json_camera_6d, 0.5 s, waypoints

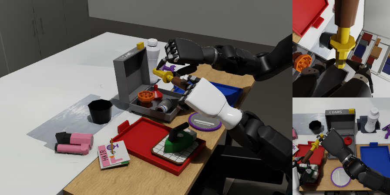R 38 -79 964, -88 44 16, -43 -60 -67, 18, tips 21 72 204, 16 113 201, 3 68 134, -20 76 137, -43 84 138. L 104 -34 872, -56 -36 75, -49 -59 -64, 21, tips 6 90 184, 10 134 180, 20 97 133, 42 104 129, 65 111 125. Camera 578, 1 -88 -48
{"right": {"position": [0.038, -0.079, 0.964], "rotation": [0.201, 0.664, -0.720, -0.428, -0.602, -0.675], "gripper": 0.018, "thumb": [0.021, 0.072, 0.204], "index": [0.016, 0.113, 0.201], "middle": [0.003, 0.068, 0.134], "ring": [-0.020, 0.076, 0.137], "little": [-0.043, 0.084, 0.138]}, "left": {"position": [0.104, -0.034, 0.872], "rotation": [-0.674, 0.723, -0.154, -0.487, -0.591, -0.643], "gripper": 0.021, "thumb": [0.006, 0.090, 0.184], "index": [0.010, 0.134, 0.180], "middle": [0.020, 0.097, 0.133], "ring": [0.042, 0.104, 0.129], "little": [0.065, 0.111, 0.125]}}

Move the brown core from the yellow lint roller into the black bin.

{"right": {"position": [0.038, -0.079, 0.964], "rotation": [0.200, 0.663, -0.721, -0.428, -0.603, -0.674], "gripper": 0.008, "thumb": [0.021, 0.072, 0.204], "index": [0.016, 0.114, 0.201], "middle": [0.003, 0.068, 0.134], "ring": [-0.020, 0.076, 0.137], "little": [-0.043, 0.084, 0.138]}, "left": {"position": [0.120, -0.024, 0.852], "rotation": [-0.676, 0.720, -0.155, -0.487, -0.595, -0.639], "gripper": 0.010, "thumb": [0.006, 0.089, 0.184], "index": [0.010, 0.134, 0.180], "middle": [0.020, 0.097, 0.133], "ring": [0.042, 0.104, 0.129], "little": [0.065, 0.111, 0.125]}}
